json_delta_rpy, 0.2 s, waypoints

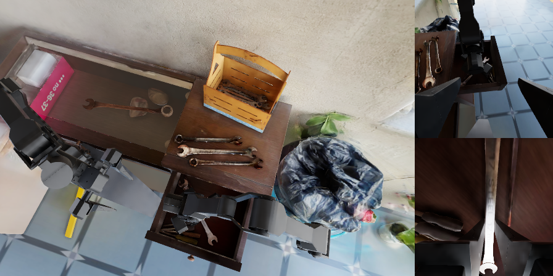R -24 -30 -127, 0 -3 -100, 73 -69 2, 11. L -57 174 178, -7 -76 -65, -99 11 -1, 86. Camera -97 -82 881, 35 11 -93, 31 -95 0

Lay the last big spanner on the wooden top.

{"right": {"position": {"x": -2.0, "y": -5.4, "z": 25.1}, "rotation": {"roll": 0.1, "pitch": 0.0, "yaw": 1.3}, "grip": 0.00}, "left": {"position": {"x": 0.0, "y": 0.1, "z": -0.1}, "rotation": {"roll": 0.1, "pitch": 0.0, "yaw": -0.1}}}
